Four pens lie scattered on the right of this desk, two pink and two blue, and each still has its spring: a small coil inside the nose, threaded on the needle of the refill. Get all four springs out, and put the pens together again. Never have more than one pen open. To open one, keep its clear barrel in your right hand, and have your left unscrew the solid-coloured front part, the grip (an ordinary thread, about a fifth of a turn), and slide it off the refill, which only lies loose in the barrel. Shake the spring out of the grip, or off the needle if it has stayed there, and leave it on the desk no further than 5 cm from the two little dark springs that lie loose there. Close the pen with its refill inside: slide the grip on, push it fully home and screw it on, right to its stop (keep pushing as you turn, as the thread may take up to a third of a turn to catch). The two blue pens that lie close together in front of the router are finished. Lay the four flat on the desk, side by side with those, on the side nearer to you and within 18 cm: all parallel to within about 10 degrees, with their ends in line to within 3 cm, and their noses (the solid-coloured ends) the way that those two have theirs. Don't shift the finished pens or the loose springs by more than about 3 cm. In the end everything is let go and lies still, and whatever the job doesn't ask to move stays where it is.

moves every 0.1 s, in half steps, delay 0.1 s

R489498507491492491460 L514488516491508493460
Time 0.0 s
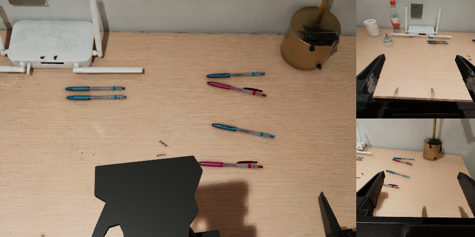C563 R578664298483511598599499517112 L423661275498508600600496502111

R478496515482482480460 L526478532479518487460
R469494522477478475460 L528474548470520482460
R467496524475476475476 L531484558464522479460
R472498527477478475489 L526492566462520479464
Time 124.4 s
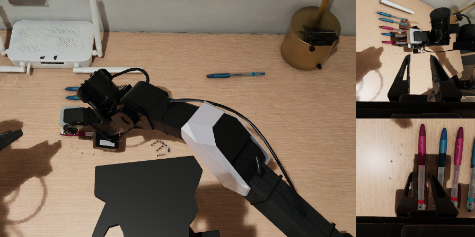C563 R458714343450586513499484599019 L436662320556547568574435484030

R509442505500502502536
R528434520503502506523
R548444532505502507505
R570464537504502502500
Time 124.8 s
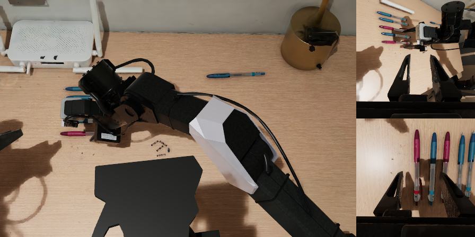C563 R462703345447584515499482598054 L436662320556547568574434484030

R551482527
R550492522
R558494523500498498500
R572496533502500496500
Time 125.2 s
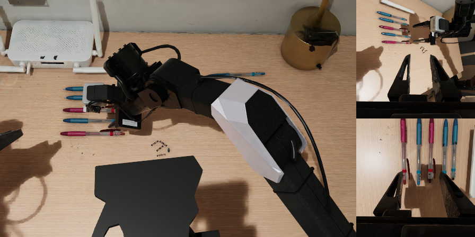C563 R472702349448584515499482598054 L436662320556547568574434484030

R555490531
R553494527500500498500
R557498525499498496500
R572502535499500494500
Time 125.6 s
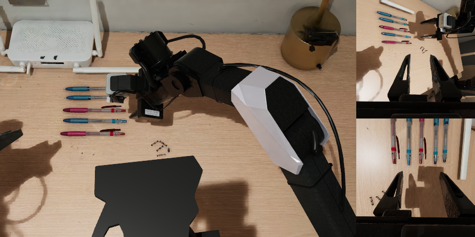C563 R483700355449585516498480598054 L436662320556547568574434484030

R555500529
R553500527501502496500
R557502525
R573504531499500494500
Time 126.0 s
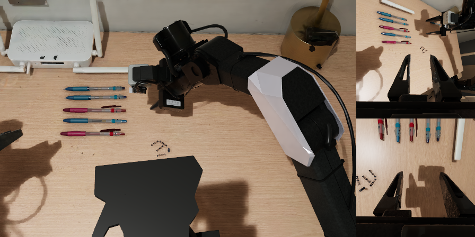C563 R494700361451586516497480598054 L436662320556547568574434484030

R557502527
R553502527499502496500
R555500529499500496500
R564500534
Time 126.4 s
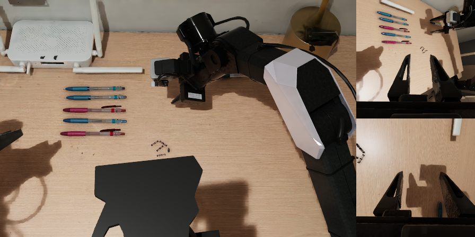C563 R506701365455588515496481598054 L436662320556547568574434484030

R568502539501502496500
R568506535499500494500
R547504526
R543504526499502494500
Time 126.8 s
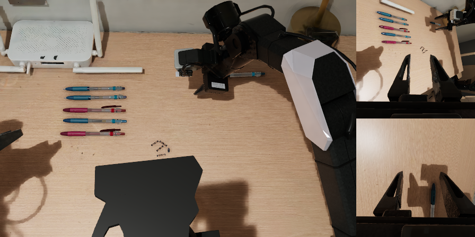C563 R518702372458590515496482598054 L436662320556547568574434484030

R545504526499500492500
R549504528501500492500
R551506529501500492500
R543504524499500494500
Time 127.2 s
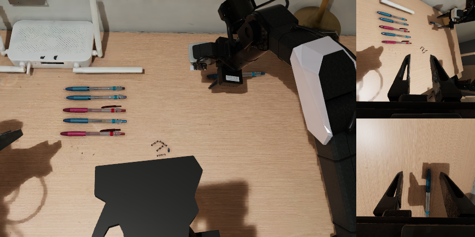C563 R525702375462591514494482598054 L436662320556547568574434484030

R538504521499502494500
R539504523
R538504521
R536504521
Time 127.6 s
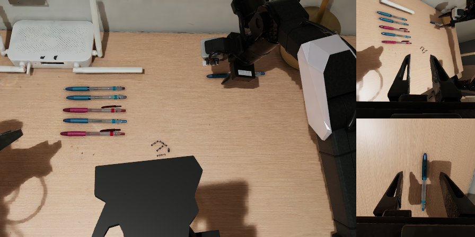C563 R532703379465593513493483598054 L436662320556547568574434484030

R530504516
R523502513
R517502510
R515500510
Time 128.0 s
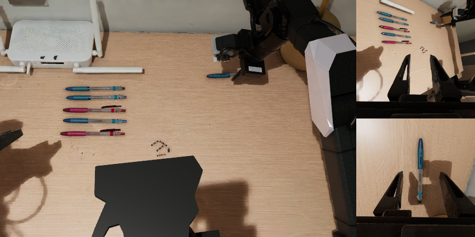C563 R538704382466593514494483598054 L436662320556547568574434484030

R515502508
R515502508
R515502508
R509500507
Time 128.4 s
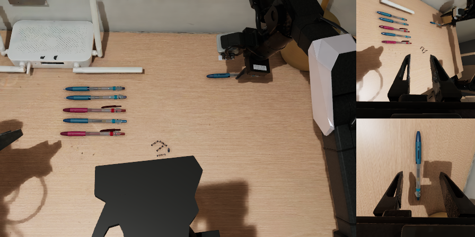C563 R540704383466593514494483598054 L436662320556547568574434484030

R503500504
hold
hold
hold
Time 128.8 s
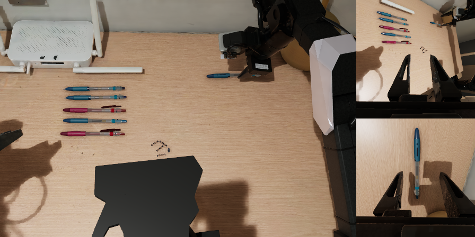C563 R541704383466593514494483598054 L436662320556547568574434484030

R500510500497498508470
R500520500492496515470
R506528501490498517482
R508528503490498515500
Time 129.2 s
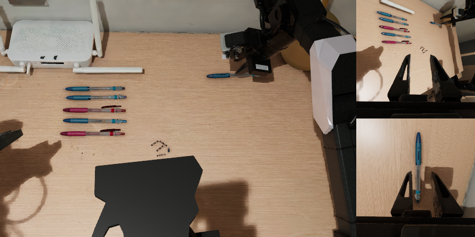C563 R540707383457590509493486599025 L436662320556547568574434484030

R506522503490498513500
R503518504492498513500
R503520504495500507500
R504522502
